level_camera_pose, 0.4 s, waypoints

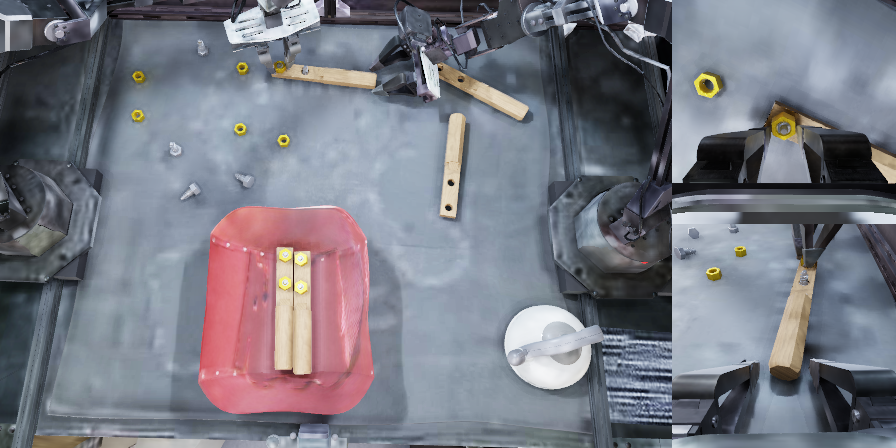R 76 808 533, -85 53 -7, -7 1 100, 40. L -97 798 552, 0 100 -1, 95 0 31, 18. Camera 831, 0 95 30, 100 0 0
R519702383415553493493501600040 L476699388500600499595500531018

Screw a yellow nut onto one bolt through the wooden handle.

R519702383415552493493502600039 L478699381501600499590500544000
